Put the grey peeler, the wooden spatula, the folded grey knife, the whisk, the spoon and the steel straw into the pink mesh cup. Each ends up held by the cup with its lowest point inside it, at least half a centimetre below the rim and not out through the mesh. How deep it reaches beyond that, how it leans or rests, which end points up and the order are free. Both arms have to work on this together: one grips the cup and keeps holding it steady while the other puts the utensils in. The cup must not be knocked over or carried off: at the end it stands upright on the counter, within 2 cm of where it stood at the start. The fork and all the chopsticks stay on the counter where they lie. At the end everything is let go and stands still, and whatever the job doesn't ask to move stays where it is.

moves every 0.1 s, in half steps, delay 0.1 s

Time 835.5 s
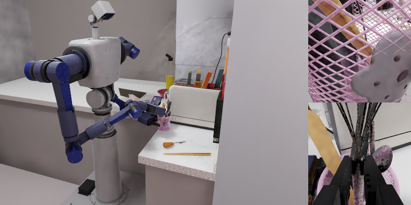C520 R518638587564539566571500430009e404646495 L518658588577507436436499423081e393624682

R497528497
R497516499e489502504
hold
hold
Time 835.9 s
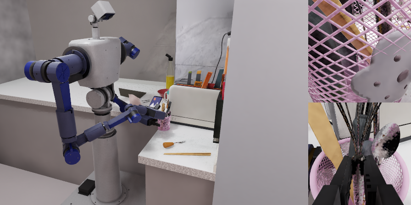C520 R517643587564540565571500430009e402646493 L518658588577507436436499423081e393624682

hold
hold
R500500500500500500523
R500500500500500500523
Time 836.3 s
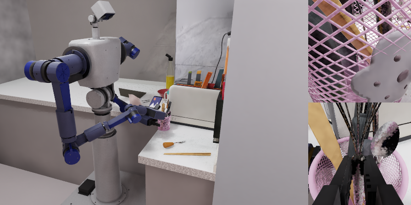C520 R517643587564540565571500430019e402646493 L518658588577507436436499423081e393624682

R500500500500500500513
hold
hold
hold
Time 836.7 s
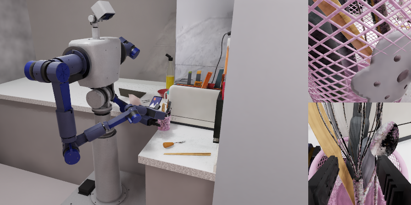C520 R517643587564540565571500430032e402646493 L518658588577507436436499423081e393624682

hold
hold
R491490493
R483482483
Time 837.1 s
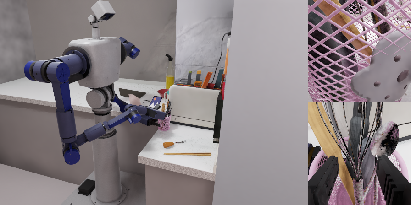C520 R516641587564539566572500430032e401647492 L518658588577507436436499423081e393624682

R466466463
R450452448
R442440440
R439434437
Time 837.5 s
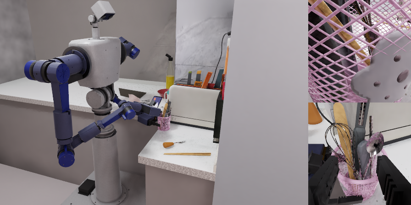C520 R508633578564539566572500430032e398647488 L518658588577507436436499423081e393624682

R453454453
R470472468
R486488484
R499498496
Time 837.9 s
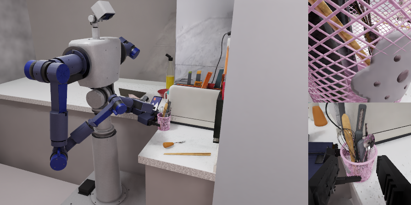C520 R499624569564539566572500430032e394647481 L518658588577507436436499423081e393624682

hold
hold
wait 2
L500500500500500500514
hold
